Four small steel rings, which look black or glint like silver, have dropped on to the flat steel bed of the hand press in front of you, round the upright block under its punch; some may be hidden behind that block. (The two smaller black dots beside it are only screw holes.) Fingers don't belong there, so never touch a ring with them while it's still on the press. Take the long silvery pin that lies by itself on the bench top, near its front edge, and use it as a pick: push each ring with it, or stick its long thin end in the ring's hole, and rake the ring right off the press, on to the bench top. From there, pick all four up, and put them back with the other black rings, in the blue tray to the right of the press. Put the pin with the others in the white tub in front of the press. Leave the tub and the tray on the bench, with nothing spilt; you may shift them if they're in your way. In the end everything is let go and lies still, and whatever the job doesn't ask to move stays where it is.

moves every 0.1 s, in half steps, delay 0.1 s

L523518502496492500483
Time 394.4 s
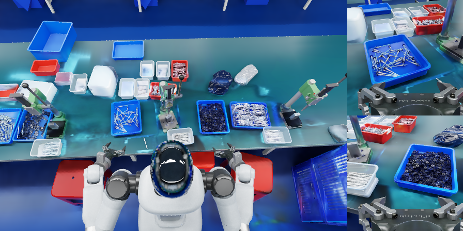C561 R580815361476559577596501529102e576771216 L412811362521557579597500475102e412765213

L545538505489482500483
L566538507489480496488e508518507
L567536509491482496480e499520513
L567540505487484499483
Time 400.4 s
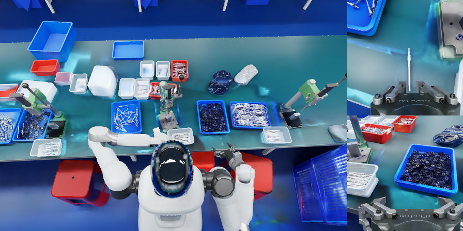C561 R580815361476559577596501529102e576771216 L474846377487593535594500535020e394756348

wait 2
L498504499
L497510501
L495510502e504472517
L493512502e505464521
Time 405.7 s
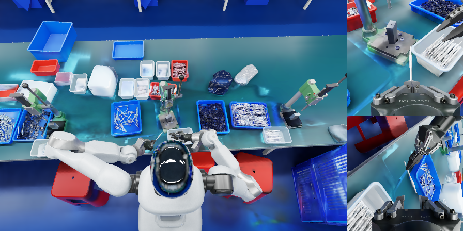C561 R494814377421554529455417533028e607791283 L472829372546570554576501435002e365718325

R475506509510486491495
R472510506511482489500
R472508506510482491500e501492556
R484504507507490494500e514484542
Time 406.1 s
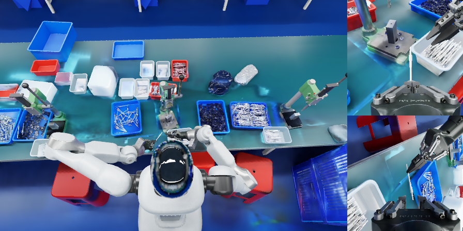C561 R487815378421557522446418519023e604793294 L473829372547570554576501434002e365719324

R491510505507490494500
R490510505507490494500
R490508505504490495500
R490506505504492495500e513482533
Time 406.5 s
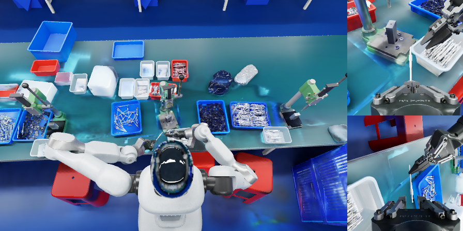C561 R486817378422560519441420512023e605791300 L473829372547570554575500434002e365719324

R491508505506492496500e518478535
R494510504507492494500
R494508504504492495500
R495502502
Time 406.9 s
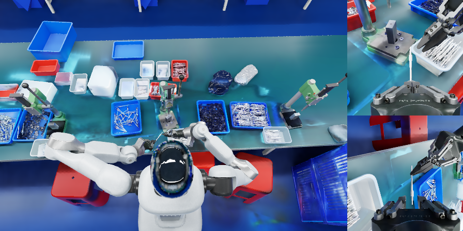C561 R484819379423562517438421506023e606789305 L473829372547570554575500434002e365719324

Re507490514
Re509490510
hold
hold
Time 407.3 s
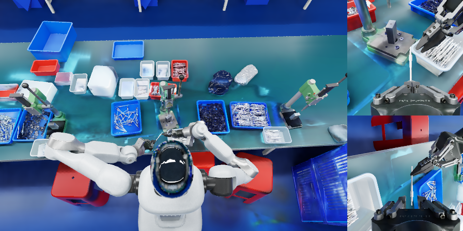C561 R484819379423562516438422505023e606788306 L473829372547570554575500434002e365719324

hold
R490506505498502499493
R483512506497504501493
R480510503497502501495
R484510502e503492519
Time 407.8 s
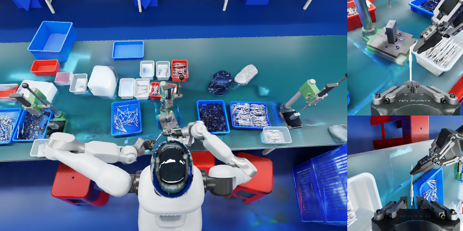C561 R481821380423562517438422507016e605789308 L473829372547570554575500434002e365719324

R487508501497502501500e507486520
R497506503
R496506500
R493506502
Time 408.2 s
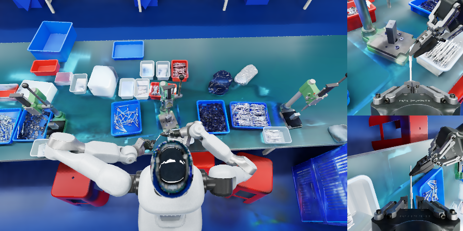C561 R480822380423562517439422509016e605788310 L473829372547570554575500434002e365719324

R488506502e500492515
R488504502e504490517
R497504501500500500484
R501502503500500500484
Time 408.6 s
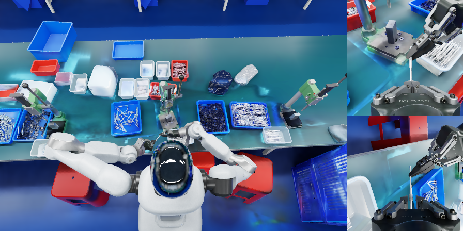C561 R478823380423562517439421509009e605787311 L473829372547570554576500434002e365719324

R502502501500500500491
R500500500500500500494
R500500500500500500494
R500500500500500500494
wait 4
L500500500500500500520
L500500500500500500520
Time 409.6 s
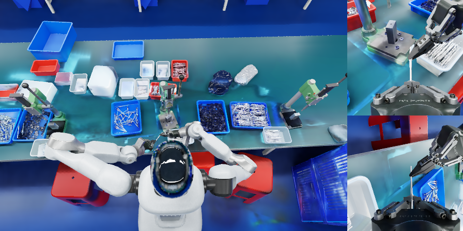C561 R478823381423562517439421509006e605787312 L473829372547570554576500434005e365719324

L500500500500500500516
L500500500500500500505
hold
hold
